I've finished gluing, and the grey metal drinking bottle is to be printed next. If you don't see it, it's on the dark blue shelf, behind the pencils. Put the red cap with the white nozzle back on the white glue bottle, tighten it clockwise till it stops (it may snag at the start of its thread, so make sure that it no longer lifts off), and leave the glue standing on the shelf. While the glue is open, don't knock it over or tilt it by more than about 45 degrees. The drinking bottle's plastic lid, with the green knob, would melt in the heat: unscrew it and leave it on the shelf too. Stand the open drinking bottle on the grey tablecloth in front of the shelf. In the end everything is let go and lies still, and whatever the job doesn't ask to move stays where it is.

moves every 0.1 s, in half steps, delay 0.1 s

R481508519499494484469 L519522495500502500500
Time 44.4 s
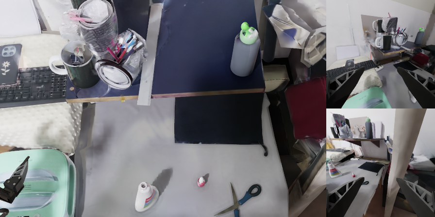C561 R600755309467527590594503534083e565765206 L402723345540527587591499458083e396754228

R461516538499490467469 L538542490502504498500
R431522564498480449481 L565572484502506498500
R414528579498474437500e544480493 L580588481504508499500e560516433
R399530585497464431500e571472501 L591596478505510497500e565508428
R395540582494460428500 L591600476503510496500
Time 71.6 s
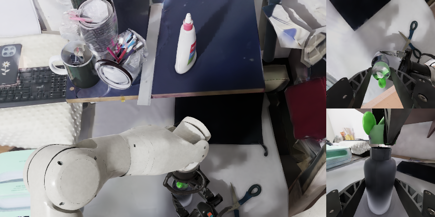C561 R498804347444520581582501557061e586731303 L500780344501600500577499436040e447671311

R504506499 L496492501
R504506499 L496500499
R504506501 L498498502
R504506501 L497498504
R504506499 L497498504
R504506499
R504506499
R504506499
R504506499
R504506499
R504506499
R504506499
R504506499 L509474506504518501490
R504506499 L518448511506534499490
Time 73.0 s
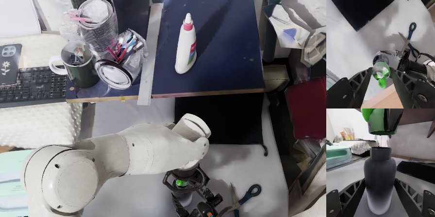C561 R498804347444520581582501557061e586731303 L499778345500600500577500437040e447669309

R504506499 L539412521511554498490
R504506499 L544394528514570498490
R504506501 L549382534518580501490
R504506499 L544376542519590507490e532448451
R504506499 L548366554522604512490e540452452
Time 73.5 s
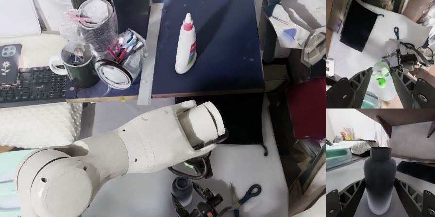C561 R498804347444520581582501557061e586731303 L508757351503599511534509406040e447662304

R504506499 L550356563527618519490e544460455
R504506499 L545362574532626528490e544474469
R504506499 L537376581533624532490e539492486
R504506499 L537408585531612533490
R504506499 L539438583528600529490
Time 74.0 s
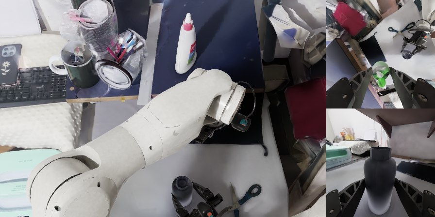C561 R498804347444520581582501557061e586731303 L518731366507596527451527417040e455656297

R504506499 L539472583525594531490
R504506499 L532486590527590533490e528548539
R504506499 L530512588527582535490e529558543
R504506499 L532528586523576532490
R504506499 L525538559514554525490
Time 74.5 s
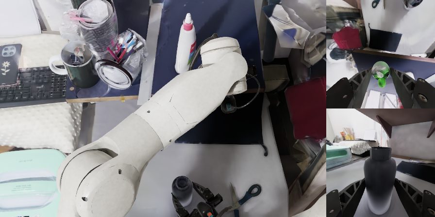C561 R498804347444520581582501557061e586731303 L528723392510588547401511501040e463666305

R504506499 L508538538510530516490
R504506499 L505532517505516507490
R504506499 L504534503499508504490e491518515
R504506499 L500522498e492514513
R504506499 L503512496
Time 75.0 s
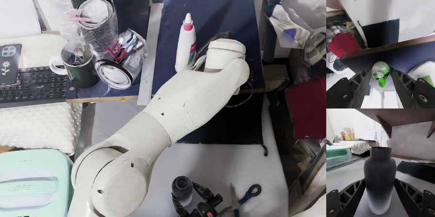C561 R498804347444520581582501557061e586731303 L530730399512585551403500523040e467673309

R504506501 L505506497
R504506501 L503506496
R504506499 L503506496
R504506499 L503506496
R504506499 L503506496
R504506499 L503504496
R504506499 L503504496
R504506499 L503504496
R504506499 L503504496
R504506499 L503504496
R504506499 L503504496
R504506499 L503504496
R504506499 L503504496
R504506499 L503504496
R504506499 L503504496
R504506499 L503504496
R504506499500500498523 L503504496500500500525
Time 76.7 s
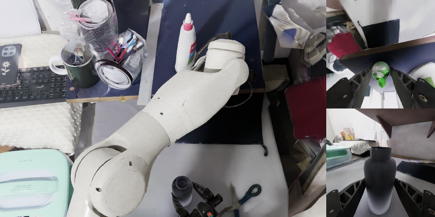C561 R498804347444520581582501557061e586731303 L530730399512586550403500523040e467673309

R504506499500500498523 L503504496500500500525
R504504501500500500519 L502502498500500500522
R499494504 L497490508502498498505
R497494504 L495490505
R495494503 L497494504
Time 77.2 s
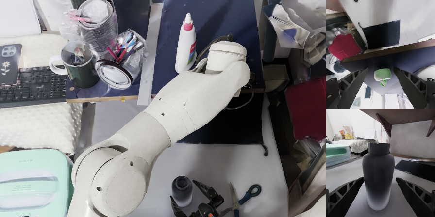C561 R499805347445521581582500557082e586731303 L531732398512586550403500524063e467673309

R498496502 L499494504
R509490485 L497478491
R519482469 L495462481
R534476453 L492442472
R537472445e556486456 L489436466
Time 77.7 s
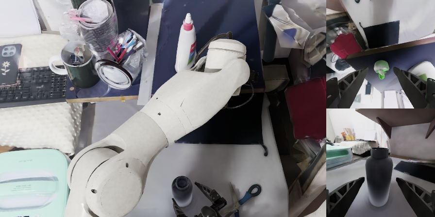C561 R501802343444520581582500557082e589730301 L530726396512586550403500523063e465670308

R532478455e550490457 L493444470
R524484465 L494460477e481486495
R511492480 L496482487e485498504
R505498493 L501496496
L500506500
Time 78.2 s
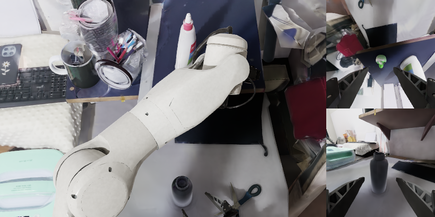C561 R507798334444520580582500557082e597728294 L528715391512586550403500523063e461665305

hold
hold
hold
hold
hold
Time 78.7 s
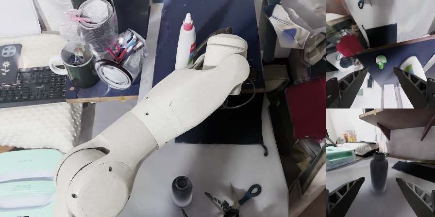C561 R507797334444520581582500557082e597728294 L528716391512586550403500523063e461665305

hold
hold
hold
hold
hold
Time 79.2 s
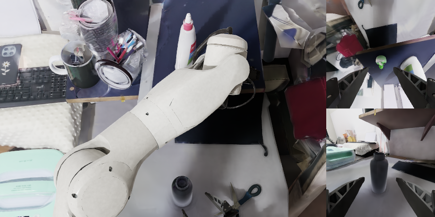C561 R507798334444520581582500557082e597728294 L528716391512586550403500523063e461665305

hold
hold
hold
hold
hold
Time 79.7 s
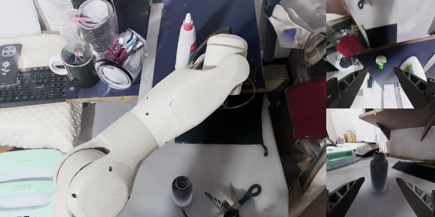C561 R507798334444520581582500557082e597728294 L528716391512586550403500523063e461665305

done
